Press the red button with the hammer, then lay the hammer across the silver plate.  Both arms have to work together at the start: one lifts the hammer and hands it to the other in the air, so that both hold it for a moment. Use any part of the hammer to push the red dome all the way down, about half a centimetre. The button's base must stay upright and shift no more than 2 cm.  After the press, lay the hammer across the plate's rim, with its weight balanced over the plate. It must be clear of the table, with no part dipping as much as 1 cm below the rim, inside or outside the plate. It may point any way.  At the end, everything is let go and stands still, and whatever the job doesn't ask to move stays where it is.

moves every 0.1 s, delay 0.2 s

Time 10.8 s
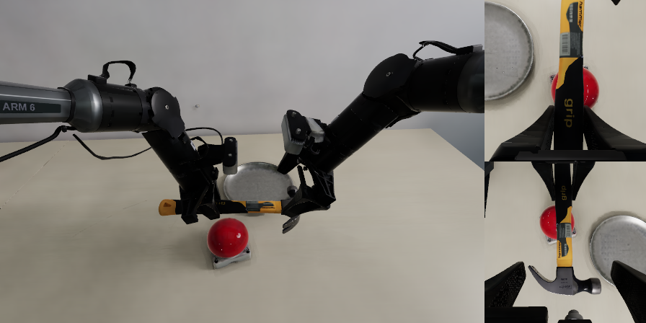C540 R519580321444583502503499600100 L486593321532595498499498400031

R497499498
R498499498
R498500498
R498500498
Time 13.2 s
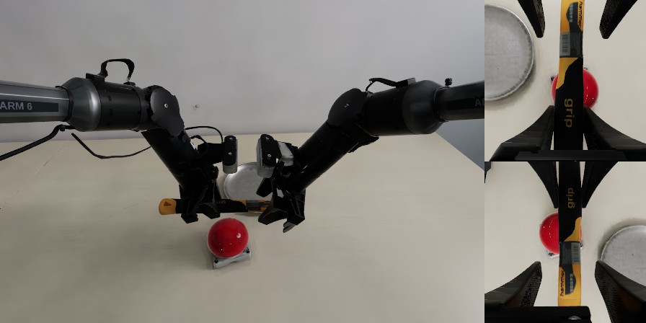C540 R509590320442582500501501600047 L486593321532595498499498400031

R502504501500501499472
R502503501500502499475
R502503500500501499475
R502503500500501499475
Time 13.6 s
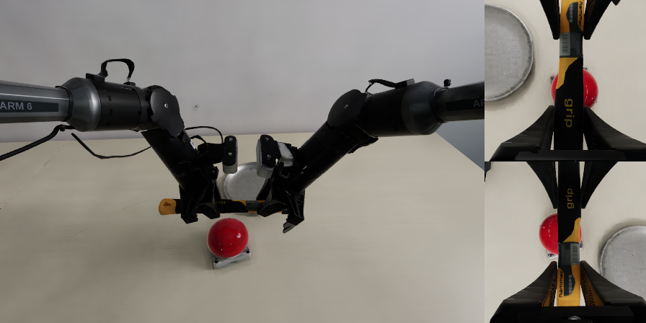C540 R508590320442581500501501600025 L486593321532595498499498400031

R502503500
R502503500
R502502500
hold
hold
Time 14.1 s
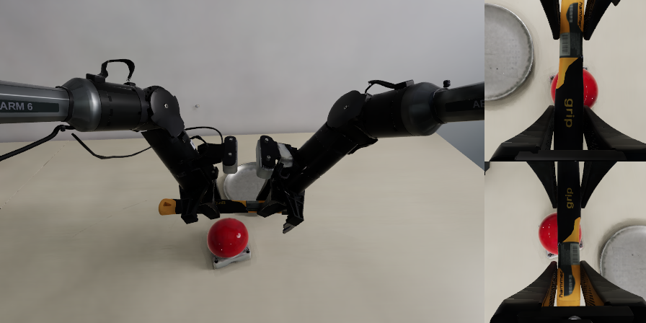C540 R508591320442582500501500600025 L486593321531595498499498400031

hold
L500499500500500500528
L500499500500500500528
L500500500500500500522
R496491504 L498507498498500502505
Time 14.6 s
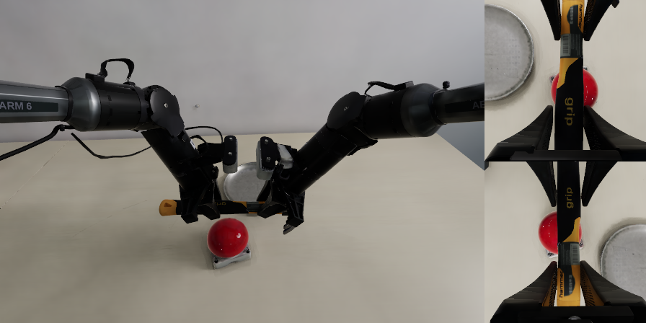C540 R510594319445583499501502600025 L487591322533594500499500400053

R494487505502501504490 L497509497498500502500
R494488505502501504490 L497508497498500502500
R495489503502501503490 L497508498498500502500
R497492502 L492493498498500502500
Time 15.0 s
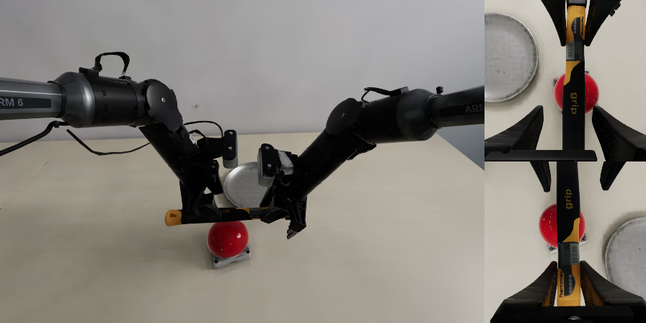C540 R510594319445583499501502600025 L487590322534594500499500400057

R499495501 L487477498
L488476500
L487466502
L485461503
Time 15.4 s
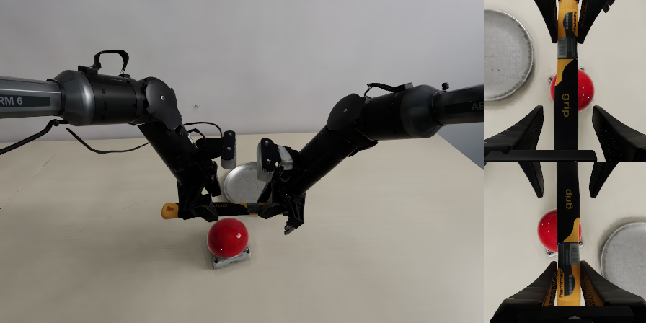C540 R509592320443582501502500600025 L485588320532595497498497400057

R486503495500504501490 L482465501503494499514
R472507490500509501490 L481473499505490498514
R462510486500512501490 L482480498506487498507
R472509490500511501490 L486488498505489499500
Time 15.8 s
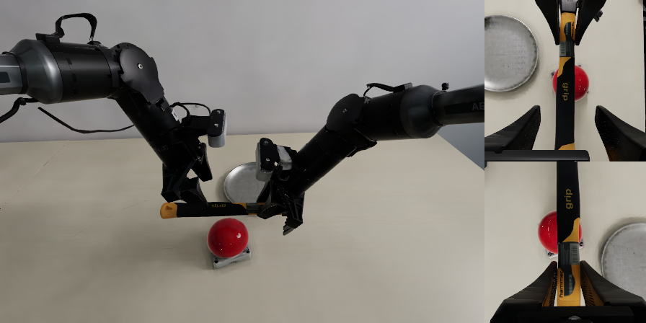C540 R506592319443582502504500600025 L481577320533594500501499400070

R487506496500507500490 L483487499507486497515
R497505501500504500490 L479485498510482495515
R501504503 L474483496511479494522
R501504502 L474483495512478493515
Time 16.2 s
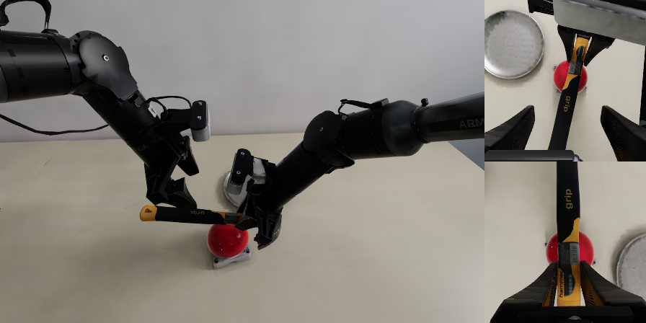C540 R498593315442581506512501599025 L476574317535593509515504401084

R502504502 L481488498509485495508
R502505502 L483490499508486495500
R502504502 L483491499508486495500
R501503501 L483491498508486494500
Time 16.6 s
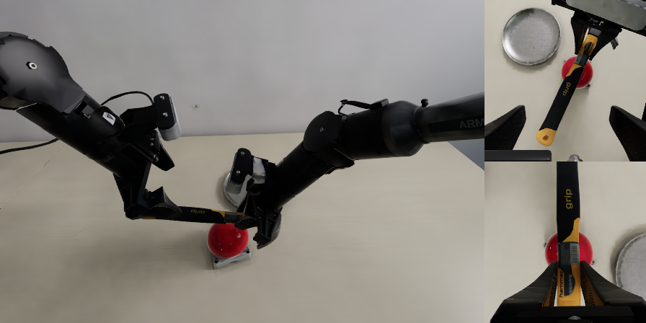C540 R498594315442581507513501599025 L470570314537590524533511406099

R500502500 L487492501507490496500
L489493502506491496500
L490494501506492496500
L489494501506491496500
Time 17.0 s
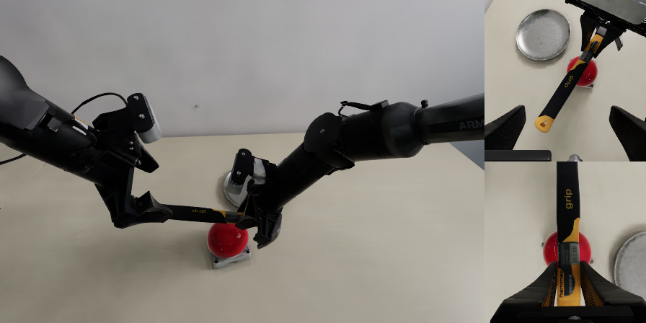C540 R498594316442581508514501599025 L466569312538587532543514411099

L490494501506492496500
L490494501506492497500
L490494501506492497500
L492494502505493497500
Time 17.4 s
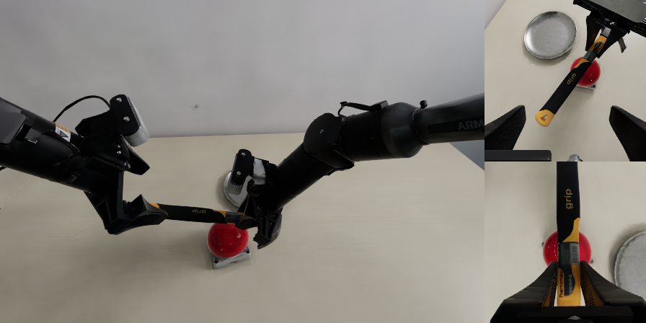C540 R498594316442581507514501599025 L463568311538584538550516415099

L494495504504495498500
L496495505503497499500
L497496505503498499500
L497495505503498499500
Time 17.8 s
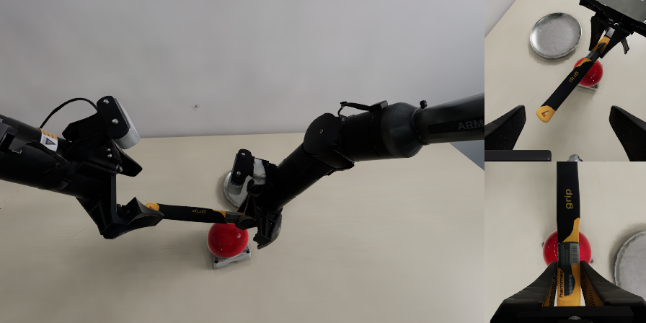C540 R498594316442581507514501599025 L462568310538583541554517417099

L497496504503498499500
L498496503
L499498502
hold
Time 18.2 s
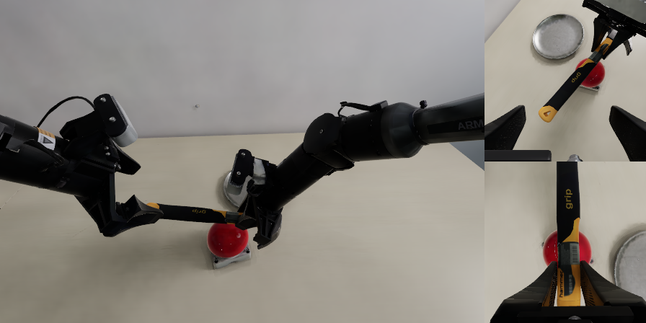C540 R498594316442581507514501599025 L462567311538582544555518418099

hold
hold
hold
R499509501
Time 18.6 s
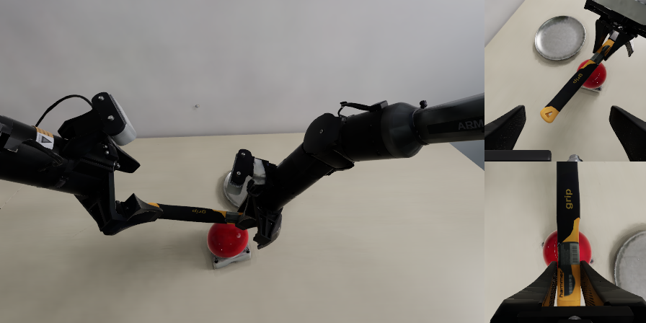C540 R498594316442581507514501599025 L461567311538581544555518419099

R497516501
R497515501
R497514500
R497511500
R498510500
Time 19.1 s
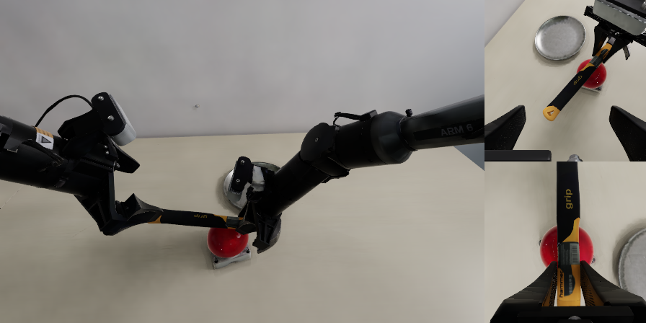C540 R498599316443582507515501599025 L461567311538581544555518419099

R499510500
R501512499
R502514498
R504517497
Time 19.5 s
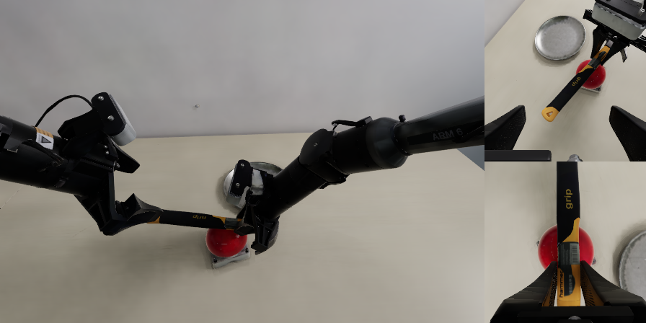C540 R497600317441580509515500599025 L461567311538581544555518419099

R505519496
R505519495498499497490
R506517495498499497490
R506515495498499497490
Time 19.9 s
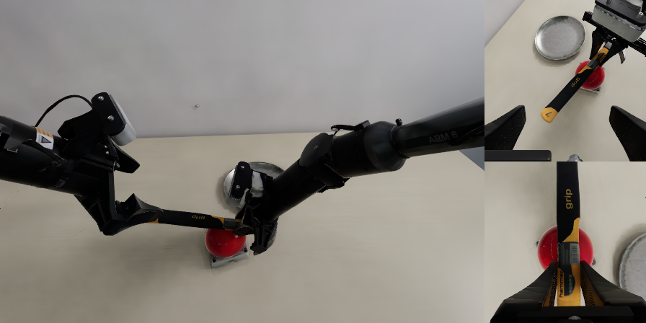C540 R497602317440579510514499599025 L461567311538581544555518419099

R506514495498499497490
R505514495498499497490
R505514495497499497490
R505513495498499497490
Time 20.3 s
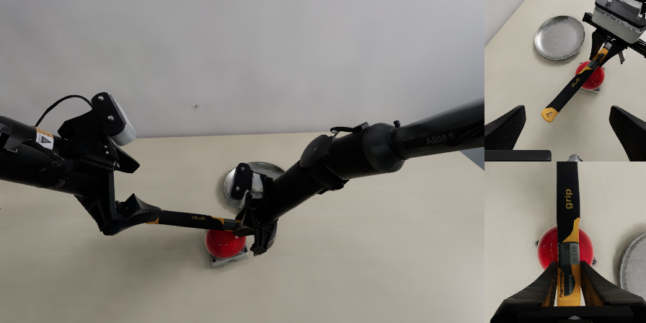C540 R497602317440579510514499599025 L461567311538581544555518419099

R505513495498499497490
R505512496498499498490
R499504497498499502490
R492497498499500505490
R493482497499500507490
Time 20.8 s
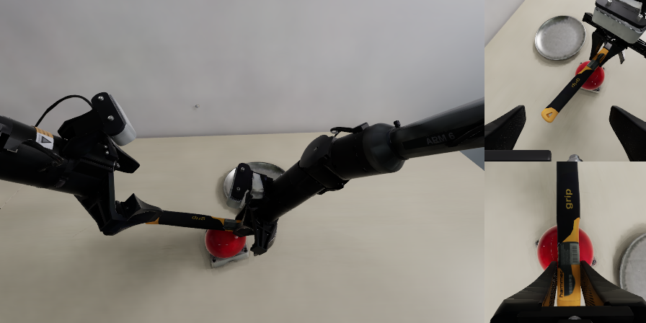C540 R497602317439579510514498599025 L461567311538581544555518419099

R495466498500500508490
R497453498500499509490
R497444498501499511490
R502453512501501509490
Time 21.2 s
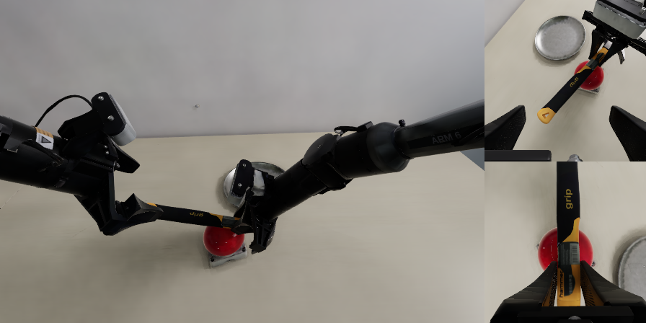C540 R496598317436576510515500599025 L461567311538581544555518419099

R508465528502505506490
R513476535502507503490
R516484538501508501490
R516489539500508501490
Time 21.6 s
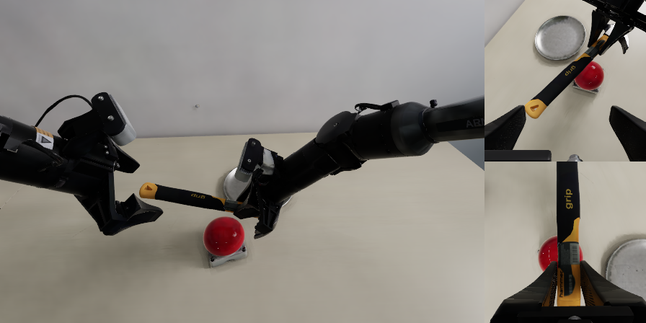C540 R499590323433573513520500598025 L461567311538581544555518419099

R515490536500507501490
R515491537501508501490
R515492538501508501490
R514492537501508501490
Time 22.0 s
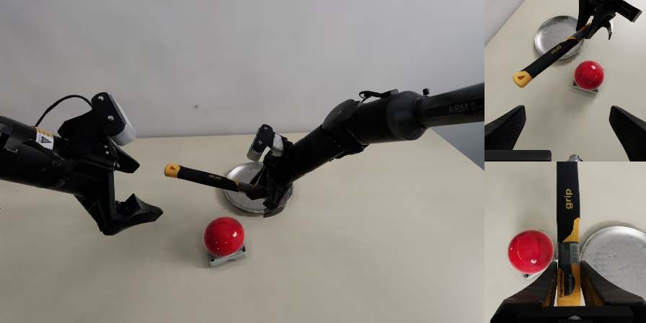C540 R506592335437575518529501596025 L461567311538581544555518419099

R515494538501509501490
R515496537502509501490
R514496535502508501490
R509492527503506501490
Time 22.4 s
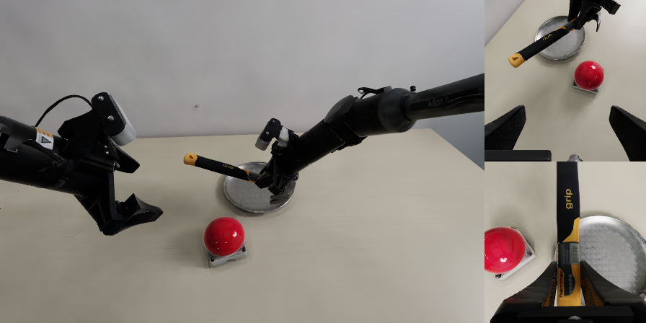C540 R512596346440577522538503592025 L461567311538581544555518419099

R506493523503505501490
R504494520504504501490
R503495518504503502490
R503494517504503502490
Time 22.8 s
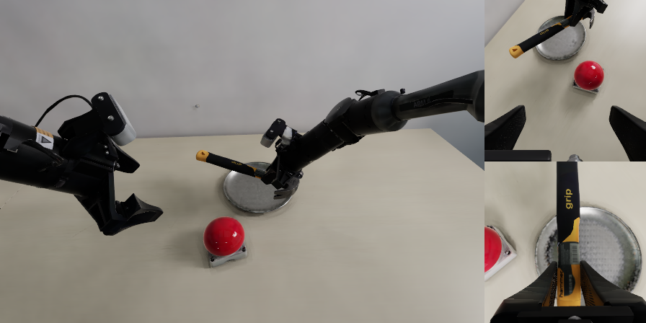C540 R515600351443578525543503590025 L461567311538581544555518419099

R501491516504502502490
R500488515504502502490
R499487515505502503490
R500487514505502503490
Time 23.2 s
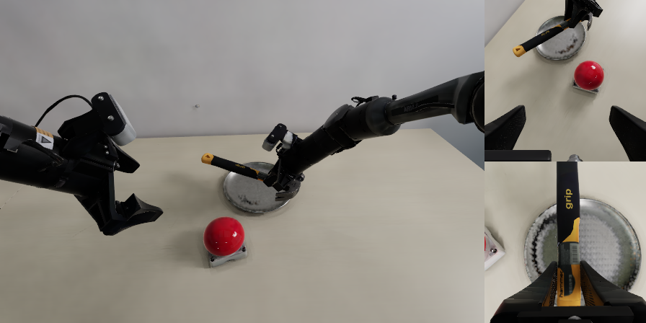C540 R516604354444579525545503589025 L461567311538581544555518419099

R500488514505502503490
R500487513504502502490
R499485511504501502490
R497482510504501503490
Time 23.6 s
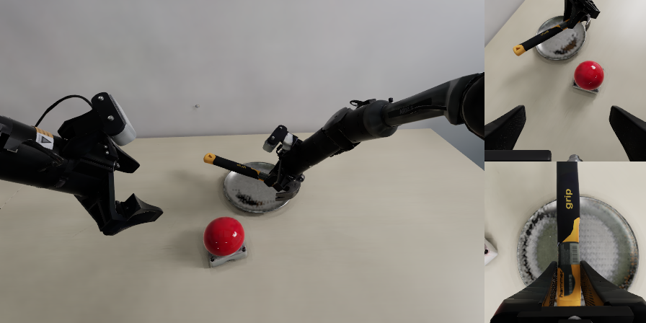C540 R517606355445579527547503588025 L461567311538581544555518419099

R497481509504500503490
R497481509504500503490
R497481509504501503490
R498484508504501502490
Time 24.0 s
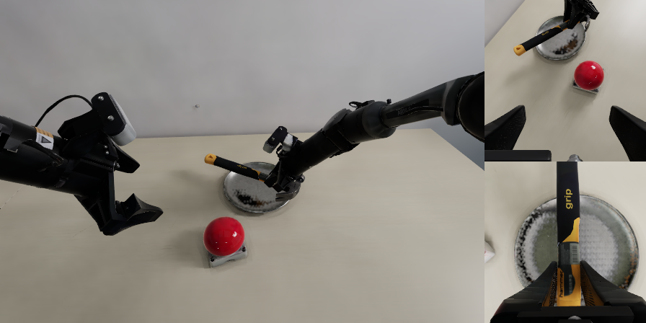C540 R517606356445579527547503588025 L461567311538581544555518419099

R498487504503500502490
R499491502
R499495501
R499498500
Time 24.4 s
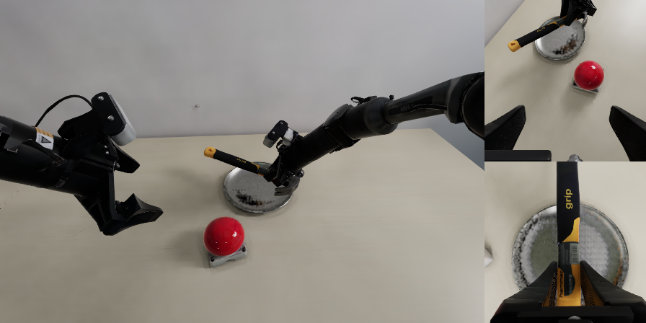C540 R517603358444577530548501588025 L461567311538581544555518419099

hold
hold
R501508500498500497490
R501517501496500494490
R501524501496500494490
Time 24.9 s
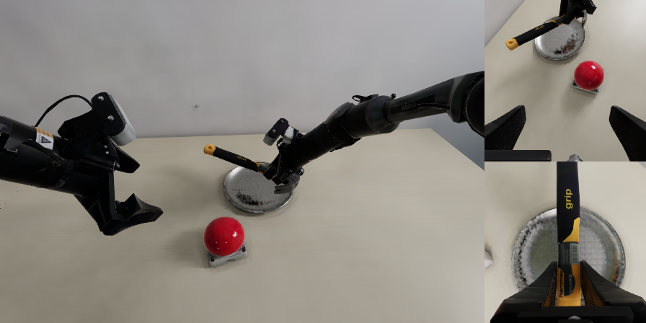C540 R517602359444577531548500588025 L461567311538581544555518419099

R501528499495500494490
R500526498497500496490
R500522499498500497490
R500518500
